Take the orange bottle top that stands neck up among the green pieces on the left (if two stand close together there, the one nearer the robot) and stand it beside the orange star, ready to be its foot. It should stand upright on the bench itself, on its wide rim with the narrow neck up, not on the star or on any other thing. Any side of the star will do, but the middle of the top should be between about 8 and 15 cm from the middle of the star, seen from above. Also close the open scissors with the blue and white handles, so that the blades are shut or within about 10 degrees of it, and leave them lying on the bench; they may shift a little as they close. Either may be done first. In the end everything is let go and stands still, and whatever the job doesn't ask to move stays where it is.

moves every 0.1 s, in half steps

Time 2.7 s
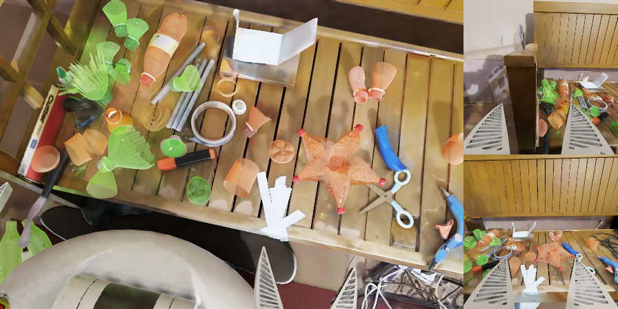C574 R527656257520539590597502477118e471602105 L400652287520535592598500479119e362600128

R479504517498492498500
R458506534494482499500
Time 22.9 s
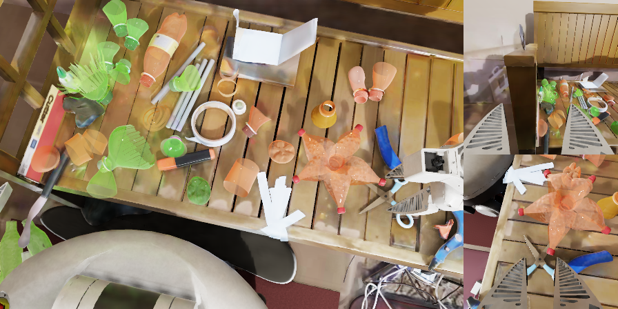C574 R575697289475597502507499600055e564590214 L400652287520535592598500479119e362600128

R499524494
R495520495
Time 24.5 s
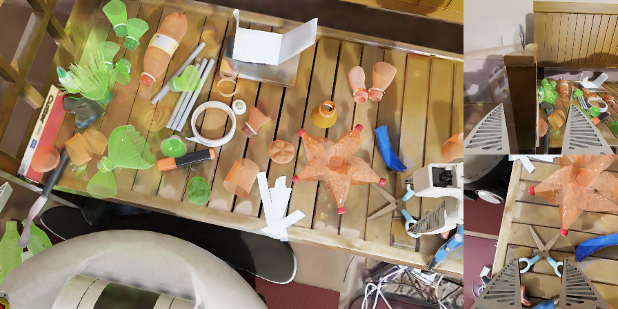C574 R584697283487599500507501600088e568583209 L400652287520535592598500479119e362600128

R517490511502502483513
R513498505501500487527
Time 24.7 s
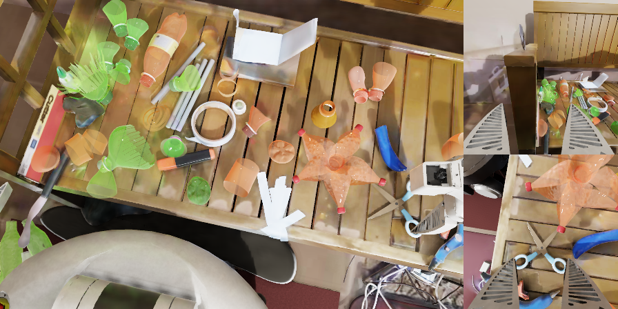C574 R585697284492600501507500600100e568580208 L400652287520535592598500479119e362600128

R513502503500500490526
R513504501498500492513
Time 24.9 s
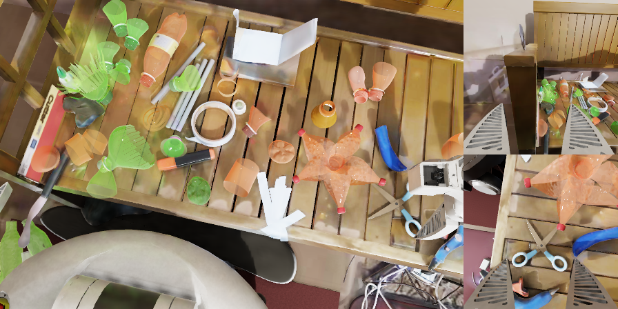C574 R587697284495600501507500600118e569579208 L400652287520535592598500479119e362600128

R510504500498500490500
R510506500500500490500
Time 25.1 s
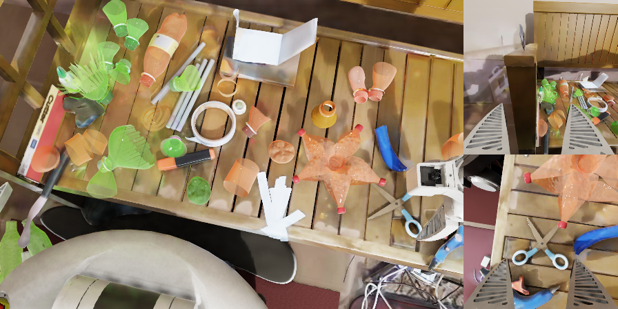C574 R587698284498600500506500600118e569579208 L400652287520535592598500479119e362600128

R507502503501500494500
R508500500
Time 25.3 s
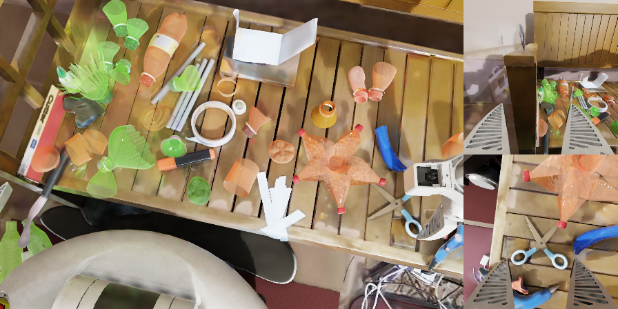C574 R588698284500600500506500600118e569579208 L400652287520535592598500479119e362600128

R506500501
R504500501
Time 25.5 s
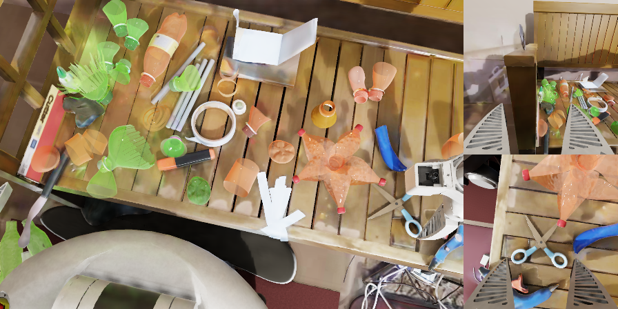C574 R588698284500600501507499600118e569579208 L400652287520535592598500479119e362600128

hold
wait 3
R495510495500510498500
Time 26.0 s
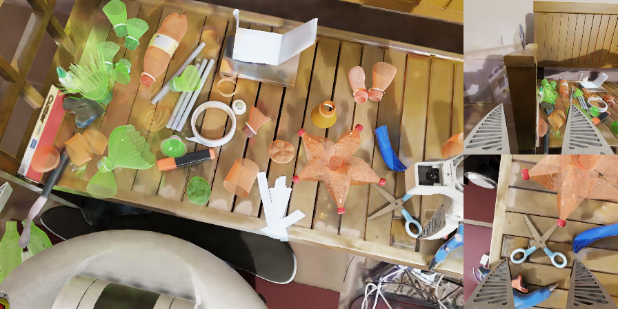C574 R588698285501600500508500600118e569579208 L400652287520535592598500479119e362600128

R488516492500518500500
R489512494500514502500
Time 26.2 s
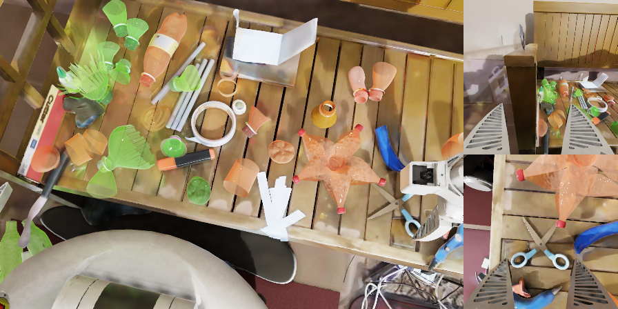C574 R587700284501600500513500599118e569579208 L400652287520535592598500479119e362600128

R495508497
R495510497
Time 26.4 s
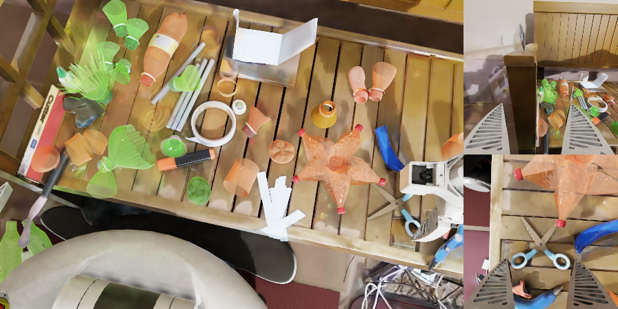C574 R587701284501600500515499599118e569579207 L400652287520535592598500479119e362600128

R496510499
R496510499
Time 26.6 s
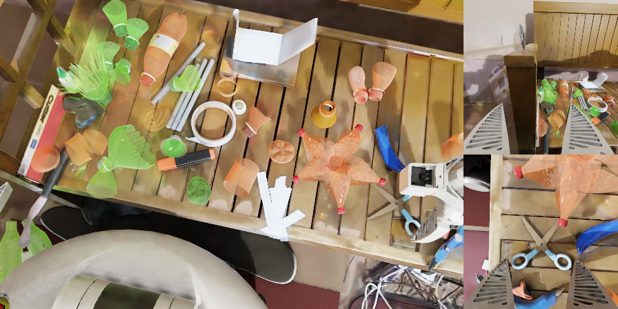C574 R588702283501600500515500599118e569579208 L400652287520535592598500479119e362600128

R494504501500500502495
R492500502500500502495
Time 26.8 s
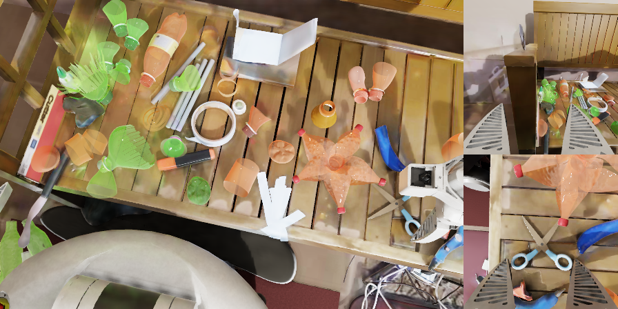C574 R588702283501600500515500599115e569579208 L400652287520535592598500479119e362600128

R493496504500500502492
R495496503500500502492
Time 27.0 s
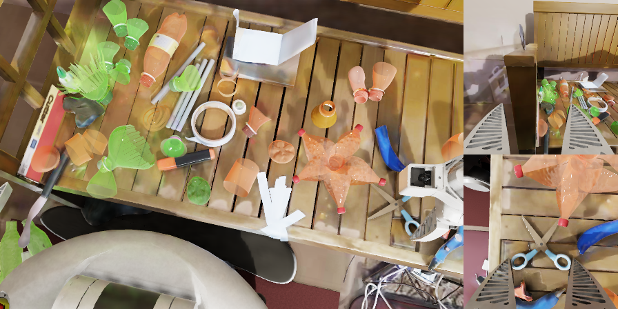C574 R588702283501600500515500599109e569579208 L400652287520535592598500479119e362600128

R498496502500500502492
R502496502500500502492
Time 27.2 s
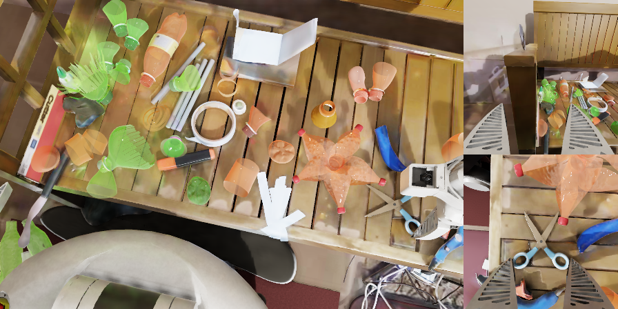C574 R588702283501600500515500599102e569579208 L400652287520535592598500479119e362600128

R500496502500500502492
R500498502500500502492
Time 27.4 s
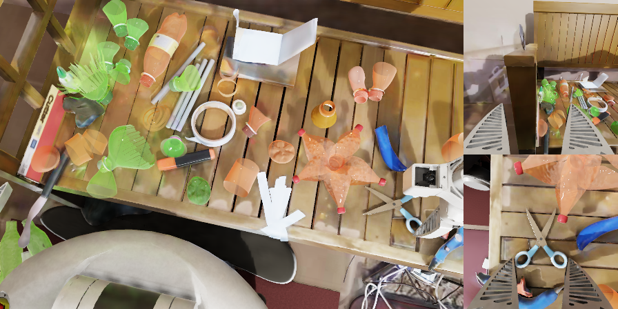C574 R589701283501600500515500599095e569580208 L400652287520535592598500479119e362600128

R502500500500500502492
R500500500500500502492
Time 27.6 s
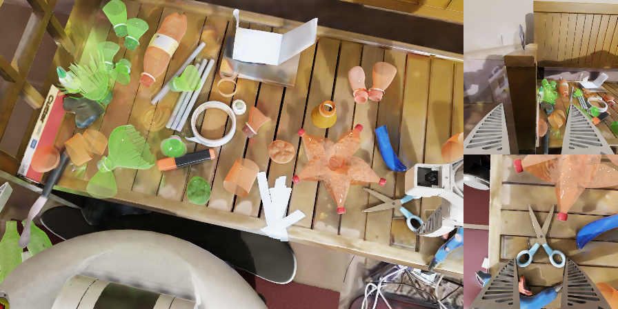C574 R590701283501600500515500599089e569580208 L400652287520535592598500479119e362600128

R496500501500500502492
R494500501500500502492
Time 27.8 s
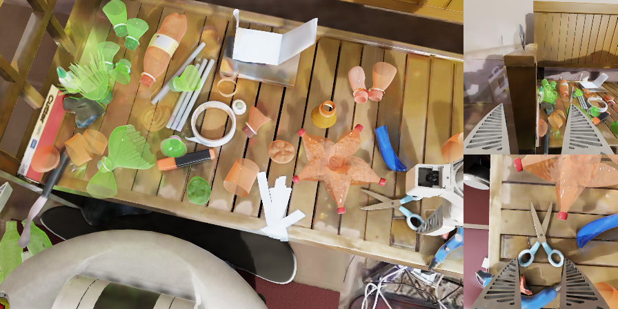C574 R590701283501600500515500599082e569580208 L400652287520535592598500479119e362600128

R492500502500500502492
R494500501500500502492
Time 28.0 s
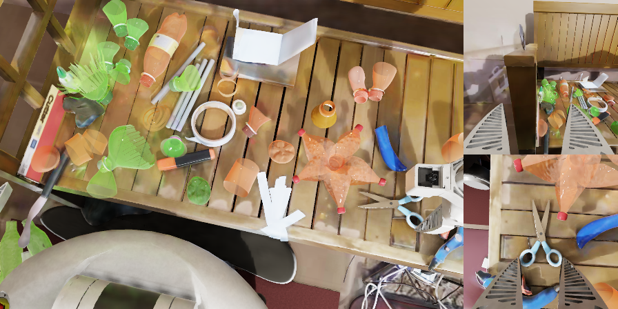C574 R590701283501600500515500599075e569580208 L400652287520535592598500479119e362600128

R494500501500500500492
R496500501500500500492
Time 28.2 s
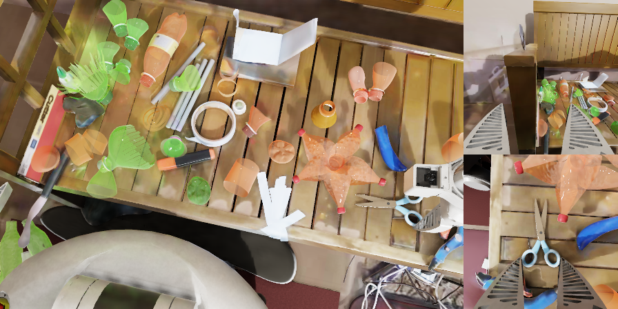C574 R589702283501600500515500599069e569580208 L400652287520535592598500479119e362600128

R500498500500500500492
R502498502500500500492
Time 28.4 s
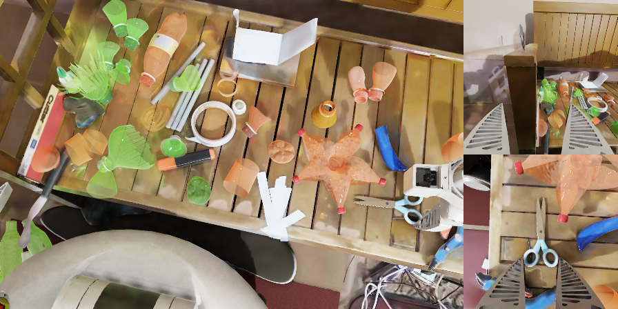C574 R589701283501600500515500599062e569580208 L400652287520535592598500479119e362600128

R500498502500500500492
R498500500500500500492
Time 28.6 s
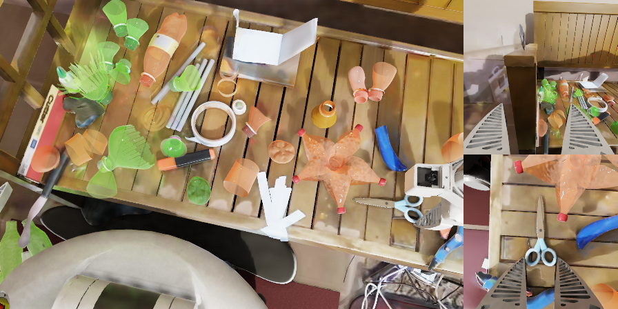C574 R589701283501600500515500599056e569580208 L400652287520535592598500479119e362600128

R498500500500500500492
R500500500500500500492
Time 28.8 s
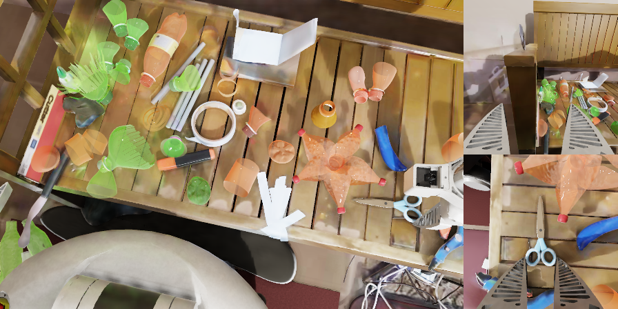C574 R589701283501600500515500599054e569580208 L400652287520535592598500479119e362600128

R500500500500500500495
R500500500500500500495
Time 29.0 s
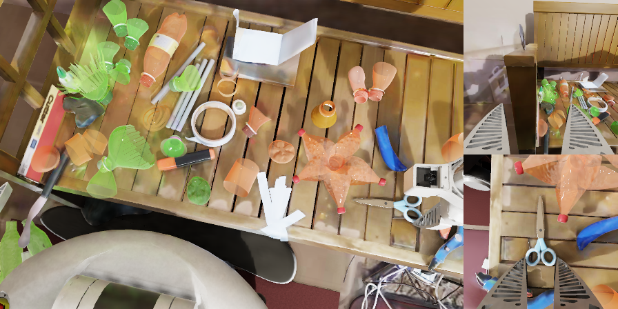C574 R589701283501600500515500599054e569580208 L400652287520535592598500479119e362600128

R502500500500500500516
R502500500500500500516
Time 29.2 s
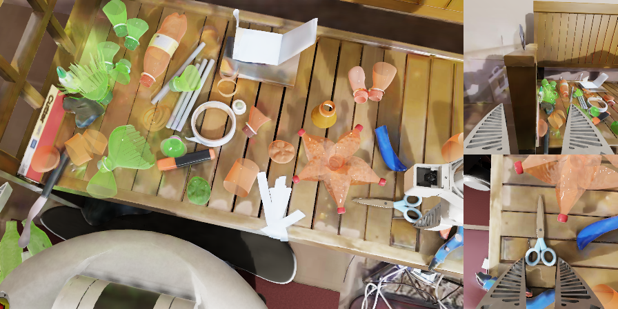C574 R589701283501600500515500599063e569580208 L400652287520535592598500479119e362600128

R500500500500500500510
hold
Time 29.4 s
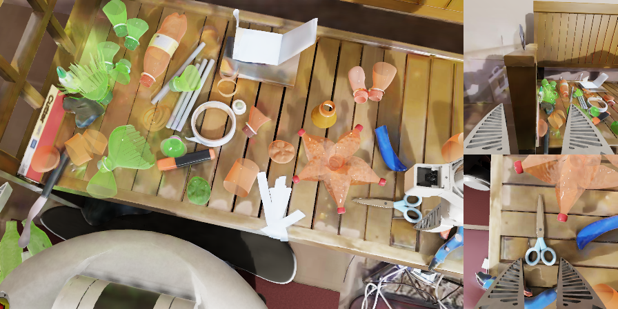C574 R589701283501600500515500599068e569580208 L400652287520535592598500479119e362600128

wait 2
R500482500500500500505
R500464500500500500505
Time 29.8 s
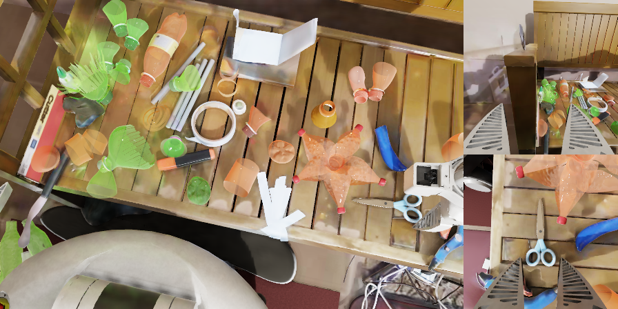C574 R588699283500600500514500599071e569579207 L400652287520535592598500479119e362600128

R505444493500502500505
R505432485
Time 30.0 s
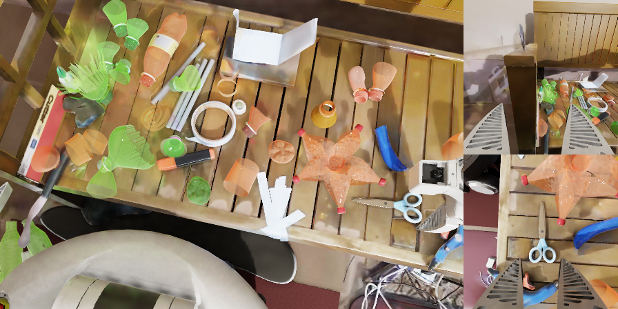C574 R588693282499600499515501599073e570576205 L400652287520535592598500479119e362600128

R503426479
R503426475
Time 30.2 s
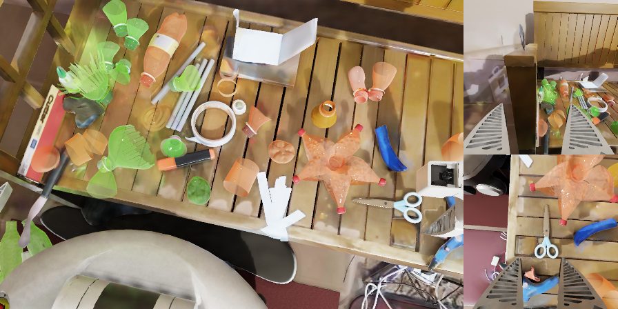C574 R588686279500600499514501599073e571573201 L400652287520535592598500479119e362600128

R503456487
R506484501
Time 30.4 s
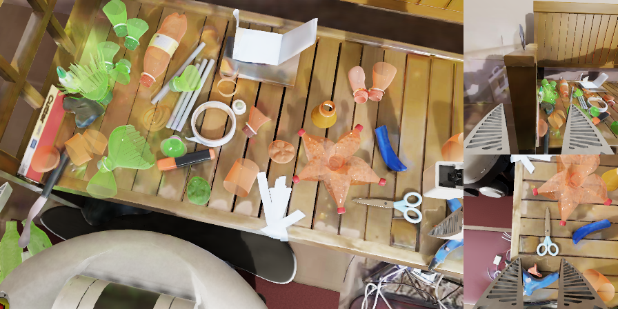C574 R587683279499600500515500599073e572572198 L400652287520535592598500479119e362600128

R508500498
R507500496
R507500496
R507502496
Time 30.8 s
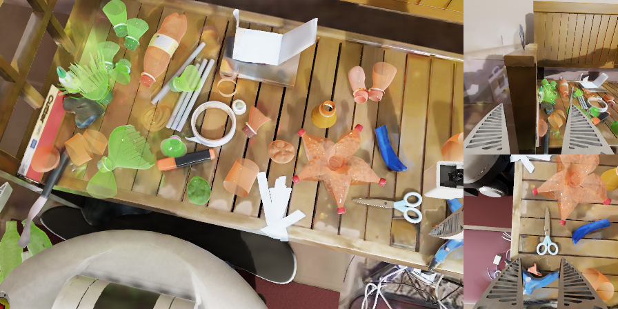C574 R588682279500600500515500599073e572572198 L400652287520535592598500479119e362600128

R505502497
R503500497
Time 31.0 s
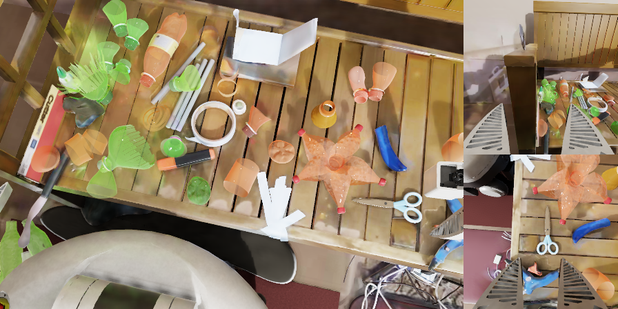C574 R588683278500600500515500599073e572572198 L400652287520535592598500479119e362600128

hold
hold
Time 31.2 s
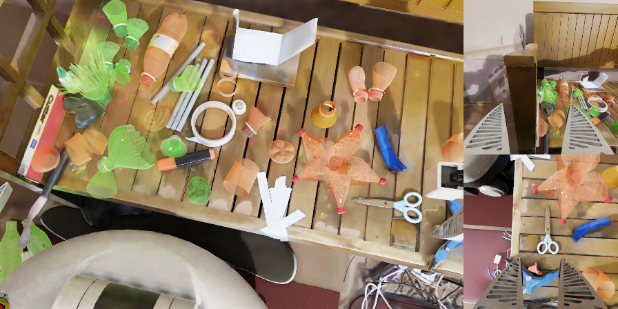C574 R588683278500600500515500599073e572572198 L400652287520535592598500479119e362600128

hold
hold
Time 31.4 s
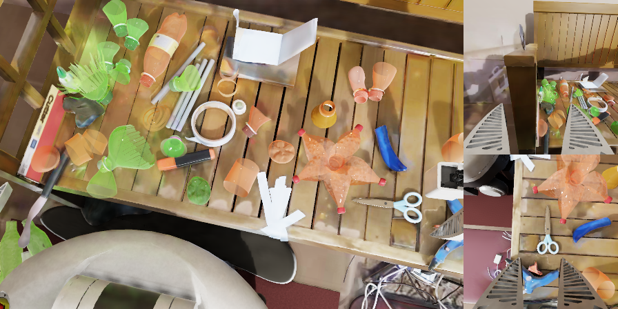C574 R588683278500600500515500599073e572572198 L400652287520535592598500479119e362600128

hold
hold
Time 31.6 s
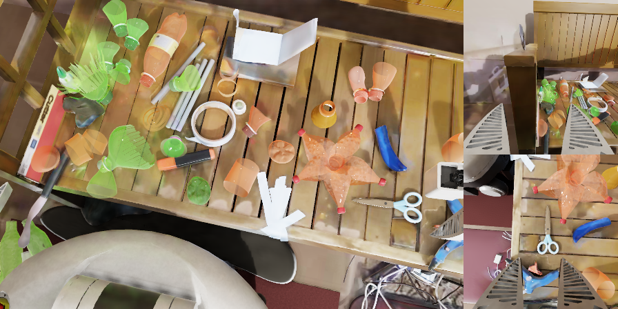C574 R588682278500600500515500599073e572572198 L400652287520535592598500479119e362600128

hold
hold
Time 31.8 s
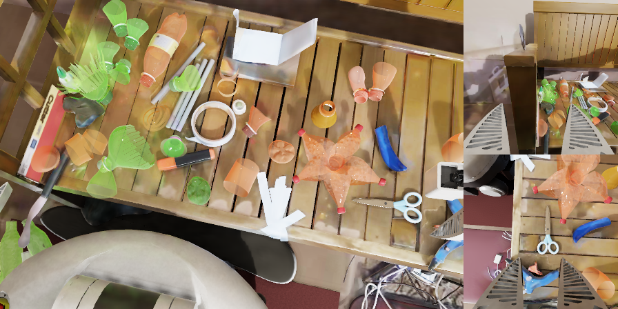C574 R588682278500600500515500599073e572572198 L400652287520535592598500479119e362600128

hold
hold
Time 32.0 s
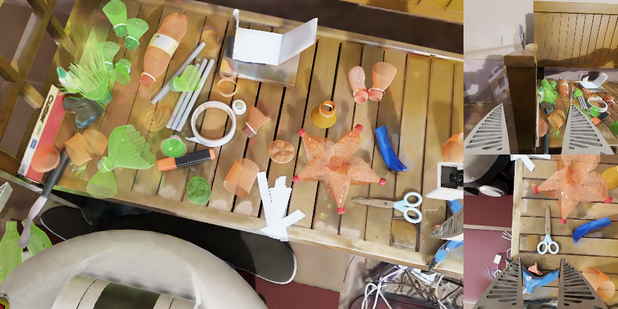C574 R588682278500600500515500599073e572572198 L400652287520535592598500479119e362600128

hold
hold
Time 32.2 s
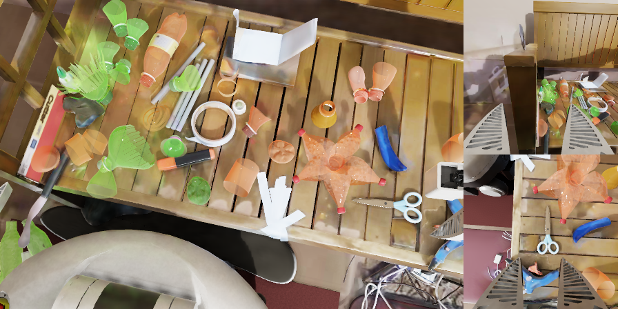C574 R588682278500600500515500599073e572572198 L400652287520535592598500479119e362600128

done
